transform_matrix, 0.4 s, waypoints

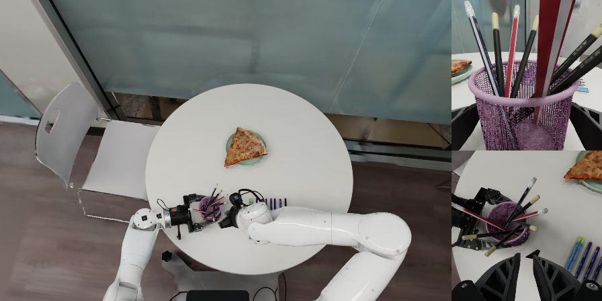R 371 -19 188, 38 32 -87, 48 -87 -11, 18. L 416 64 52, 23 -96 -16, -97 -24 0, 86. Camera 43 -29 1296, 46 2 -89, 1 -100 -2
right matrix: 0.789 0.483 0.379 0.371 0.375 -0.868 0.324 -0.019 0.486 -0.114 -0.867 0.188; gripper: 0.018
left matrix: 0.039 -0.972 0.233 0.416 -0.157 -0.237 -0.959 0.064 0.987 0.001 -0.161 0.052; gripper: 0.086

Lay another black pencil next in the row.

right matrix: 0.742 0.583 0.331 0.405 0.371 -0.768 0.522 -0.020 0.558 -0.265 -0.786 0.172; gripper: 0.019
left matrix: 0.039 -0.971 0.235 0.416 -0.156 -0.238 -0.959 0.064 0.987 0.001 -0.161 0.052; gripper: 0.046
